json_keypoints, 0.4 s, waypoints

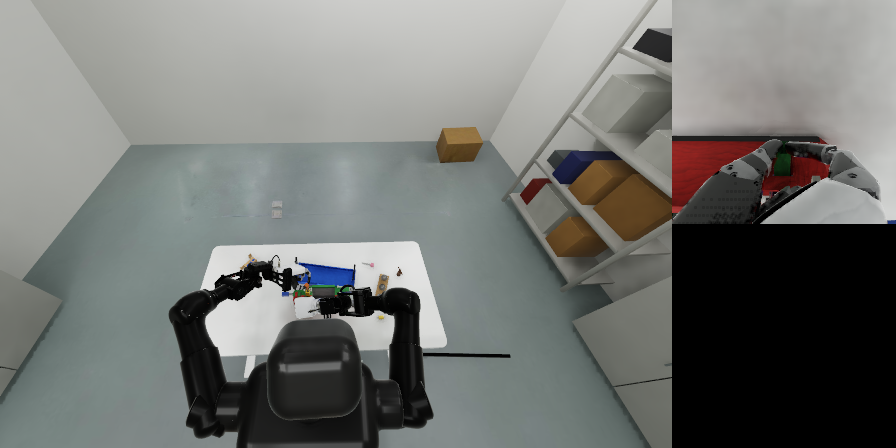R 346 52 42, 18 0 -98, 1 100 0, 2, tips -1 133 189, -1 159 210, -15 121 160, -37 126 155, -59 132 151. L 432 48 138, -36 -55 -75, 83 -55 1, 14, tips 6 110 200, 7 160 212, 18 115 159, 40 119 155, 62 123 151. Camera -51 -45 1141, 63 -3 -77, -3 -100 2
{"right": {"points": [324.2, 51.9, 160.3, 345.5, 40.8, 42.2, 345.6, 62.4, 42.2], "thumb": [-0.6, 133.0, 189.3], "index": [-1.4, 159.5, 209.8], "middle": [-15.5, 120.6, 159.5], "ring": [-37.0, 126.3, 154.5], "little": [-58.5, 132.4, 150.6]}, "left": {"points": [475.0, 114.1, 227.9, 446.1, 38.3, 137.8, 417.7, 57.1, 137.5], "thumb": [6.2, 110.3, 199.6], "index": [7.3, 160.0, 212.3], "middle": [18.3, 114.7, 159.2], "ring": [40.5, 119.3, 155.1], "little": [62.3, 123.2, 151.1]}}

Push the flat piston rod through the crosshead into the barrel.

{"right": {"points": [324.3, 51.9, 160.3, 345.4, 40.6, 42.2, 345.6, 62.6, 42.2]}, "left": {"points": [474.9, 114.2, 218.3, 440.5, 42.5, 127.8, 423.8, 53.5, 127.6], "thumb": [6.0, 110.1, 199.7], "index": [7.3, 159.7, 212.2]}}
